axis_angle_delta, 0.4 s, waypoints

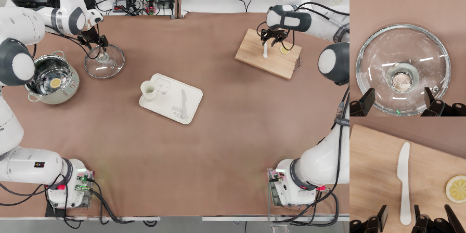R 708 -507 78, 0 0 -100, -14 -99 0, 43. L 650 444 110, 0 0 -100, -10 -100 0, 75. Camera -87 11 1048, 35 1 -94, 0 -100 -1

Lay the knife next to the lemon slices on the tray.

right position: 0.4 -0.6 -2.0; rotation: -0.11 -0.36 0.92 1.0; gripper: 4.4
left position: 0.0 0.0 -2.5; rotation: -0.83 0.01 -0.55 0.4; gripper: 7.4
